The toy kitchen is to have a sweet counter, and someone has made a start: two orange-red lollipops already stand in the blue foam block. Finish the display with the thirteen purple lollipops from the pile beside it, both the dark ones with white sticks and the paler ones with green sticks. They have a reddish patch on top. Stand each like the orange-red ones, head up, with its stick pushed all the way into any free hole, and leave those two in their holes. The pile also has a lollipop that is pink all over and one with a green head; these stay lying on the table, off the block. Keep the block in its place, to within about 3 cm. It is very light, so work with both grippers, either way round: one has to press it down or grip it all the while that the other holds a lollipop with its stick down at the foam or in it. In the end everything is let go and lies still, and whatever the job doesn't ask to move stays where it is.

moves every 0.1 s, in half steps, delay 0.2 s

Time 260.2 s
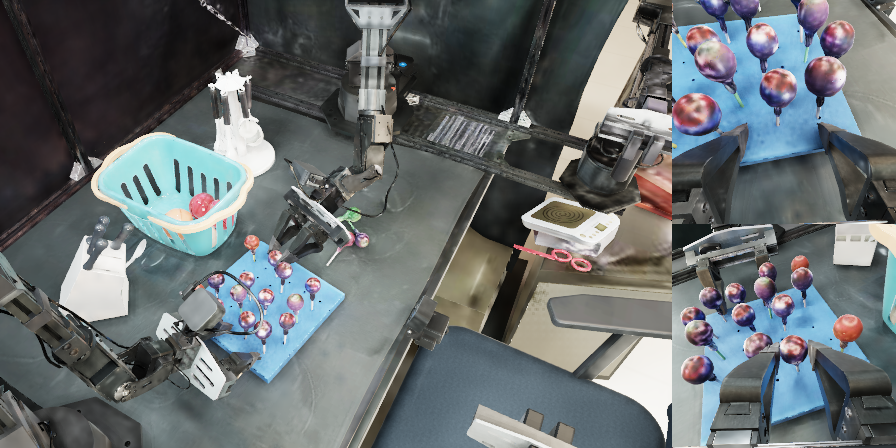C547 R473682397430534438438514578023 L464693365558556559570501429063

R503502500 L484524492491498508500
L485522493492496506500
L485522490491498508500
L484522492491498508500
R502502501 L484522492491496508500
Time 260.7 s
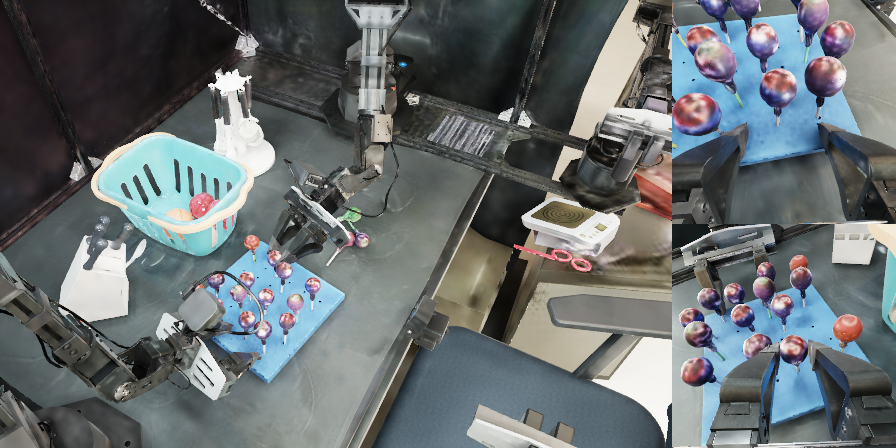C547 R473682397429535438439514578023 L464693365558556559570501429063

R503502500 L484522492492496506500
L485522493492498506500
L484524492492498506500
L485522493492498506500
L484522492492496506500
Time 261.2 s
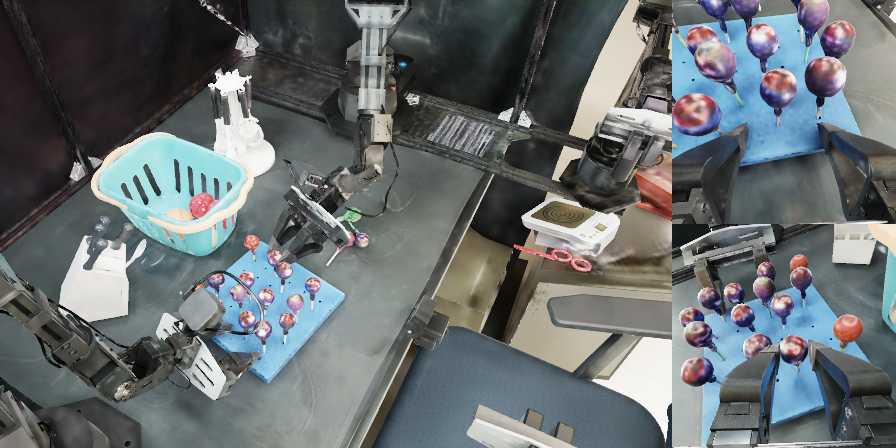C547 R473682397430535438439514578023 L464693365558557559570501429063

L484524492491496508500
R499498502500500500514 L485524490491498508500
R499490502500500500509 L485524493492496506500
R514476511500496500507 L484524492491496508500
R529460524499492502500 L484524492491496508500
R548450537507470495500 L485522493491496508500
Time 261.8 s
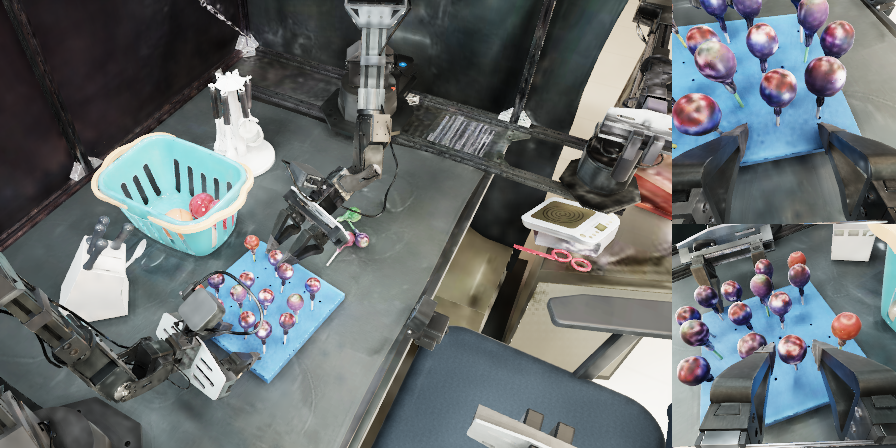C547 R473682398430537439439513578032 L464693365558556559570501429063

R560454547519448490500 L485520493492498506500
R555464550532432490500 L484522492491498508500
R542480553540426492500 L484522492491498508500
R533490548545426496500 L485520493492496506500
R532498547548424498500 L485520490492498506500
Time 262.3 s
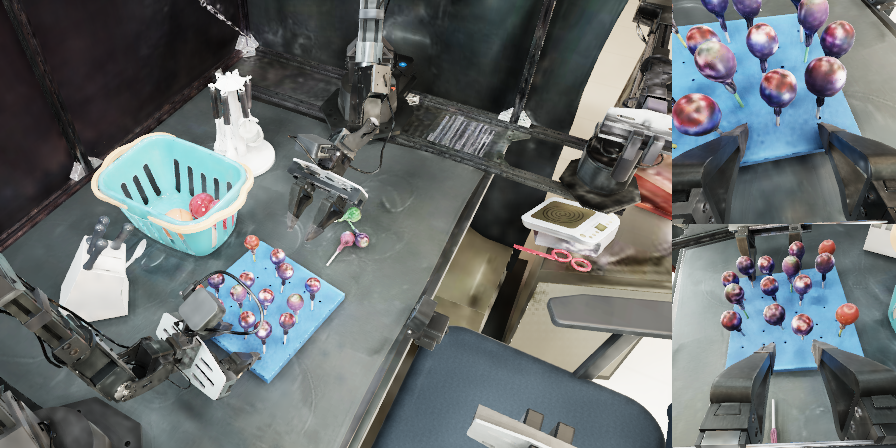C547 R484675407460553425414508551032 L464693365558557558570501429063

R533502542553424502500 L485522490492498506500
R528496536554424503500 L485522493492496506500
R524498537558424511500 L485524493492496506500
R517496540559426513500 L484524492492498506500
R518502541557432513500 L484524492491496508500
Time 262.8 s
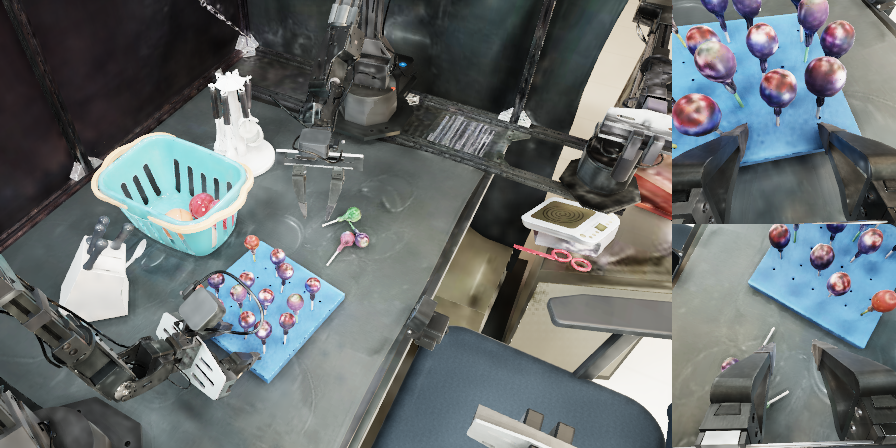C547 R492676417500582443400497495032 L464693365558557559570501429063

R518504541552438512500 L484522492492496506500
R516504537544448513500 L484522492492498506500
R522504533538456510500 L485522493491498508500
R514502517522474508500 L485522493491498508500
R505500504509488505500 L485524490491496508500
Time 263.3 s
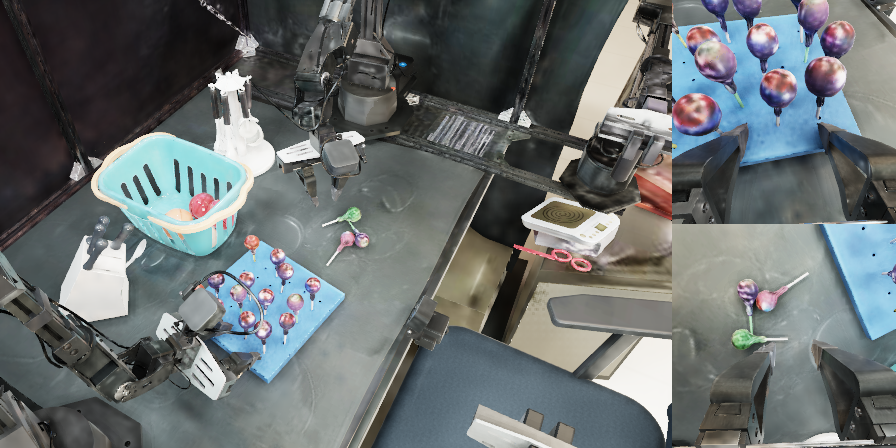C547 R496677427510598482413500451032 L464693365558556559570501429063

R499500494 L485522493492496506500
R499500492 L485522493492496506500
R499498492 L484524492491498508500
R502498491 L485524493492498506500
R502498494 L485524490491498508500
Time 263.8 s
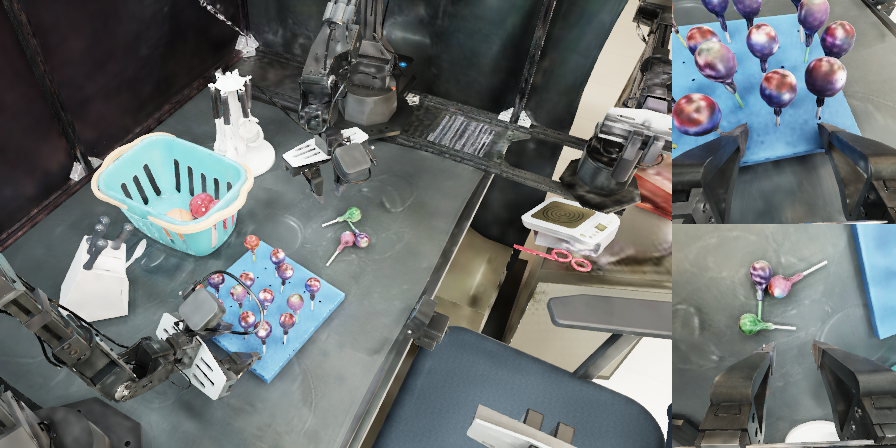C547 R496677428509599486415500447032 L464693365558557559571501429063

R501500496 L485522493492496506500
L484520492492496506500
L484520492492496506500
L485522493492498506500
L484524492491498508500
L485522490492498506500
L484522492492496506500
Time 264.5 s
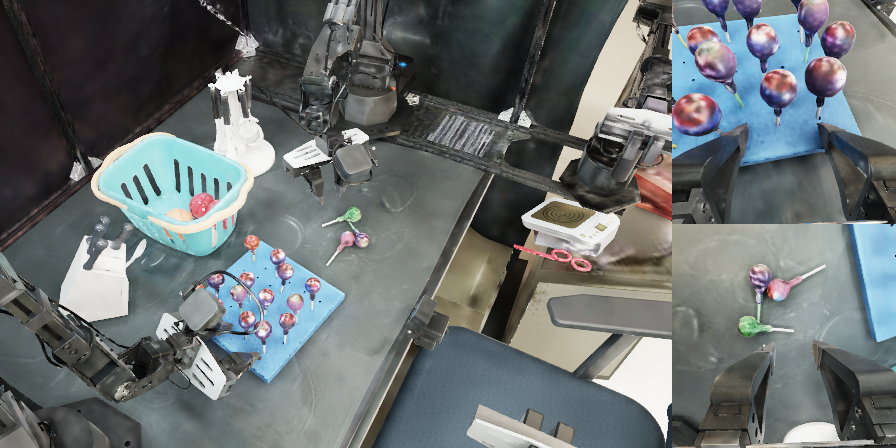C547 R497677427509599486416500446032 L464693365558556559570501429063

L485524490491496508500
R527506483512496502510 L484524492491496508500
R552512465525492505510 L484524492492498506500
R577522454541494516506 L484524492492498506500
R582530454551498526500 L484524492491498508500
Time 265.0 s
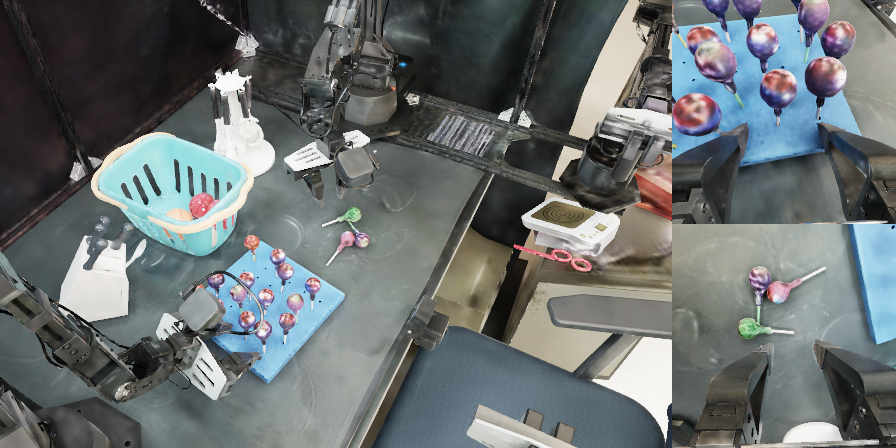C547 R500678425508599492416502445041 L464693365558556559571501429063

R564544467542498527500 L484524492491496508500
R542558483532500524500 L485522490491496508500
R513558497516502516500 L484522492491498508500
R498556509506502508500 L484522492491498508500
R491546511 L485520493492498506500
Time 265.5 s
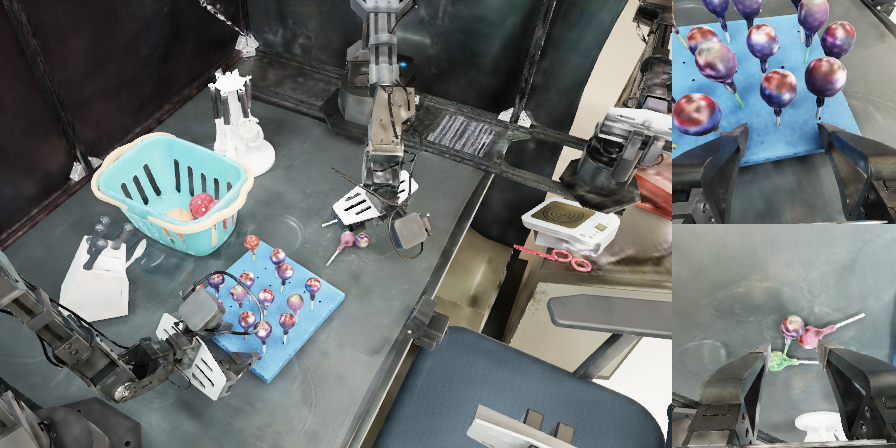C547 R513689418492597521416505446042 L464693365558556559571501429063

R493542515 L484522492491496508500
R493526515 L484522492491496508500
R493512512 L485522493492498506500
R494502511 L484524492492496506500
R494500511 L484524492492496506500
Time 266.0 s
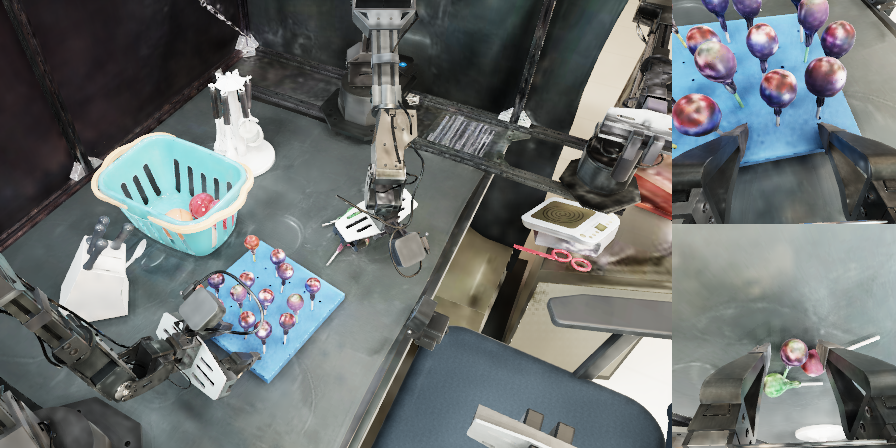C547 R513696418491597520416504445042 L464693365558557559570501429063

R495502512 L484522492491498508500
R494500511 L485522493491498508500
R495498506 L484522492491498508500
R496496505 L484522492492496506500
R497494500 L485522493492496506500
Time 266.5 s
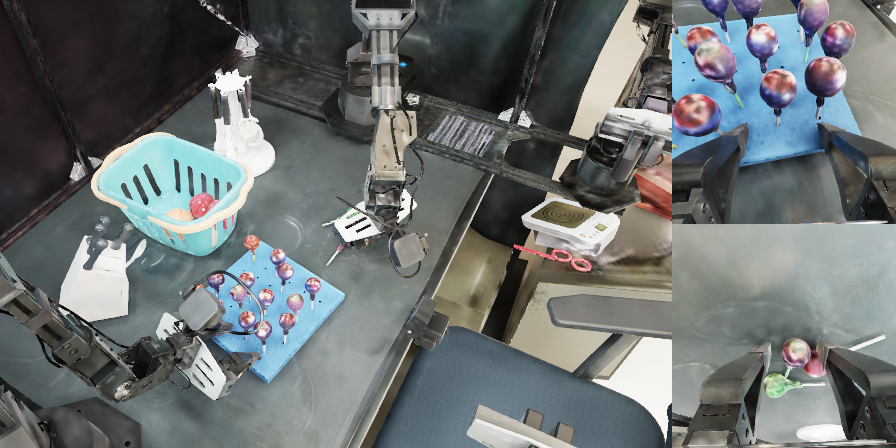C547 R513697420491597522416504446042 L464693365558557558570501429063

R498496499 L484522492492496506500
R498496499 L485522493492496506500
R500494497 L484524492492498506500
R501496498 L484524492492498506500
R501496498 L484524492491496508500
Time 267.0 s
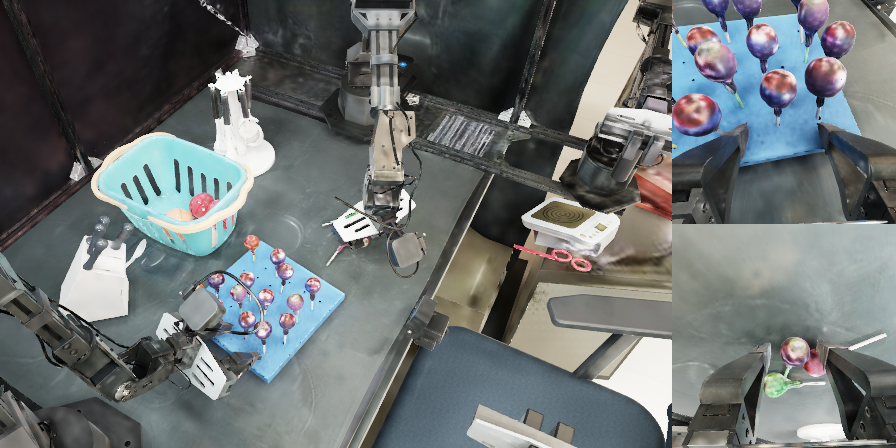C547 R512697420491597522416504446042 L464693365558556559570501429063

L484522492491496508500
L484522492491496508500
L484522492491496508500
L484522492491496508500
L484524492491498508500
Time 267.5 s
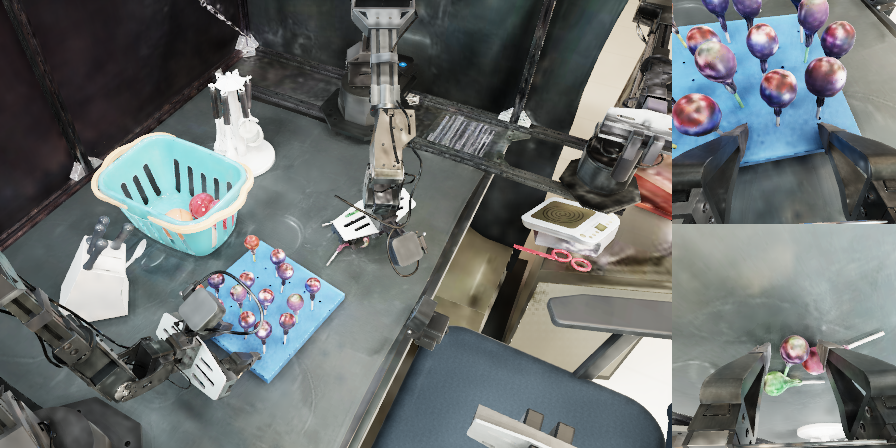C547 R512696420491597521416504446042 L464693365558557559571501429063

R501500498500500500460 L484524492491498508500
R500500500500500500460 L484524492492498506500
R500502500500500500473 L484520492492496506500
R500500500500500500478 L486520491492498506500
R501498498500500500478 L485520490492498506500
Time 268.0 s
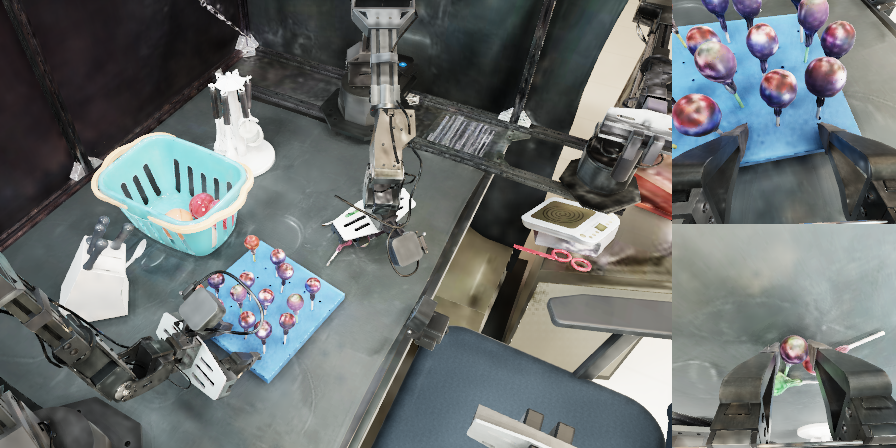C547 R512696420491597522416504446024 L464693365558556559570501429063

R498500499500500500478 L484522492491496508500
R506476477496500499490 L485520493492498506500
R514452452490500500490 L484524492491498508500
R508412447453508495490 L484524492492496506500
R500384453420518491490 L484524492492496506500
R488382461398524489490 L484524492491496508500
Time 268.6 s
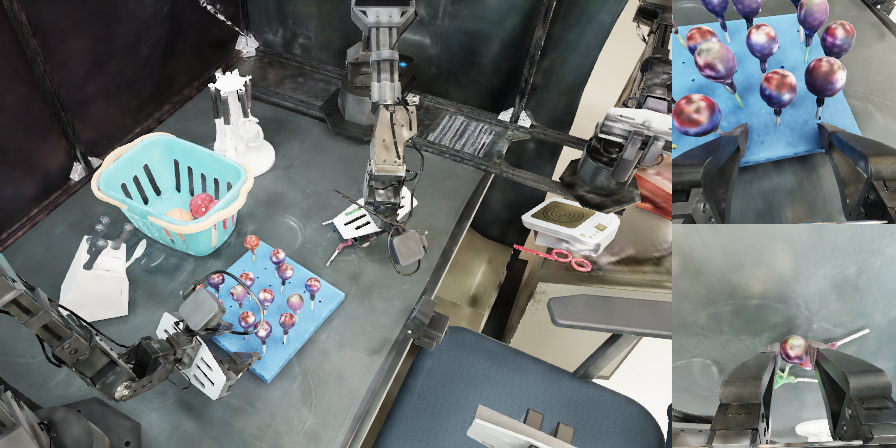C547 R513690415492599513415500448024 L464693365558557559570501429063

R476402473396528487490 L484522492491496508500
R468430476402528487490 L485520493492496506500
R462448477405528487490 L484522492492498506500
R454470478414528489490 L484522492491498508500
R448484478421526489490 L484524492491498508500
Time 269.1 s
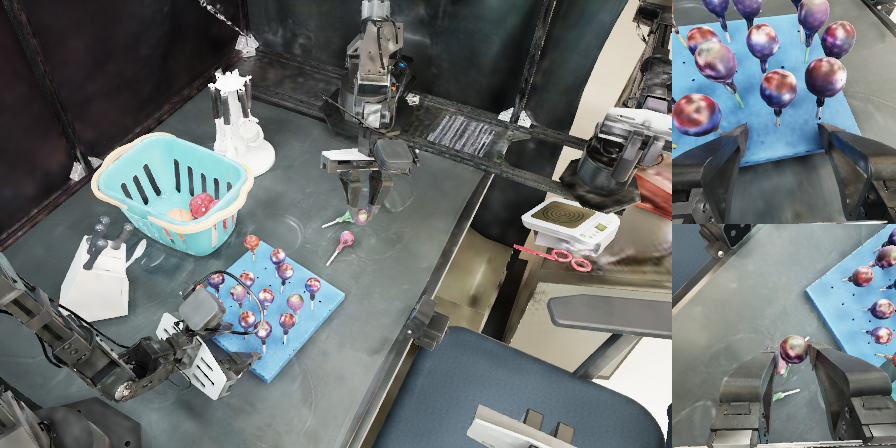C547 R509668408496580441406477476024 L464693365558557559571501429063

R444500480428524493490 L485522490492498506500
R446510481434522495490 L484522492491496508500
R445526478440520497490 L484524492491496508500
R443534474444518498490 L484524492492496506500
R449544468450516498490 L484522492492498506500
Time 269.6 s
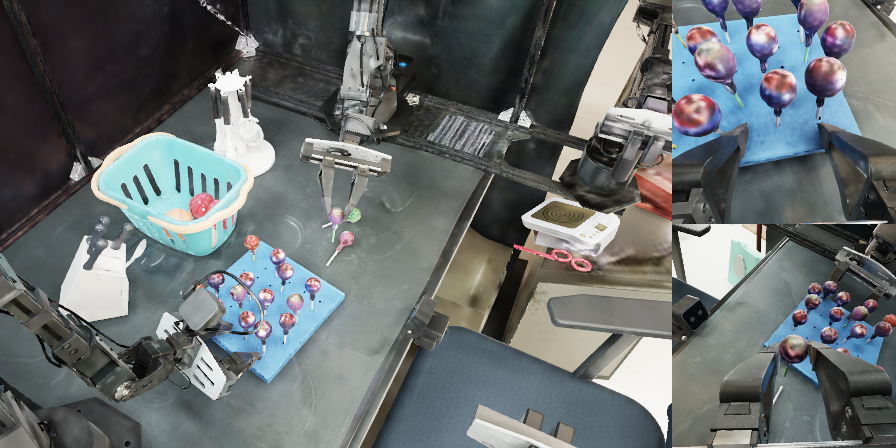C547 R498664403486536408403477506024 L464693365558557559570501429063

R455548463454514499490 L484524492492498506500
R468550461469508500490 L484524492491496508500
R476548457482504500490 L484524492491496508500
R483534470492502501490 L485522490491498508500
R491520485 L484522492491498508500
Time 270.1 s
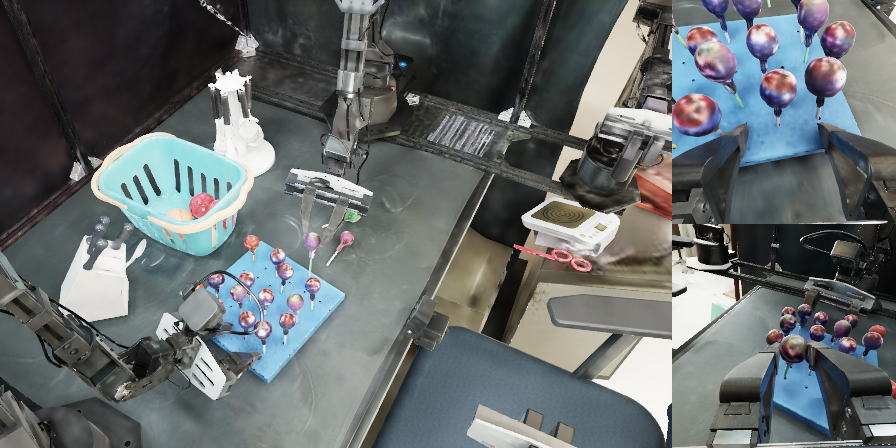C547 R489672395478507403404482521024 L464693365558556559570501429063

R498514496 L484522492491496508500
R498514499 L485522490492498506500
R498512496 L485524490492498506500
R498512496 L484524492492496506500
R498508499 L484524492491496508500
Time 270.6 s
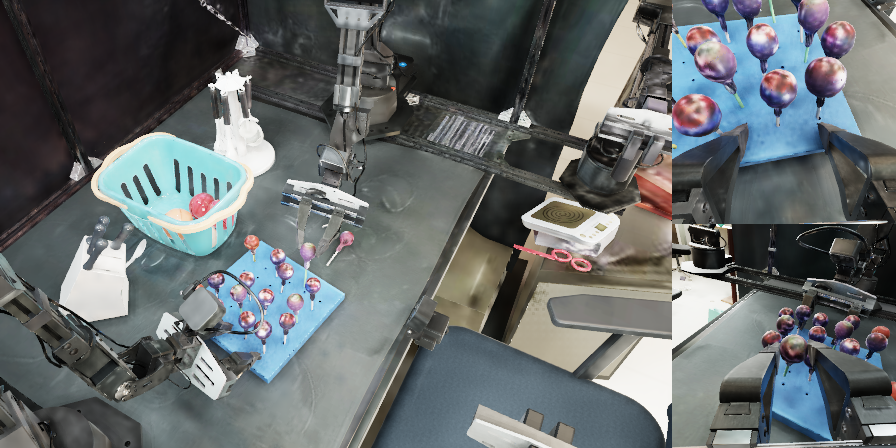C547 R488673393477505403404482521024 L464693365558557559570501429063

R499506502 L484524492491498508500
L484522492491498508500
L484522492491496508500
L485522490491496508500
L485522490492498506500
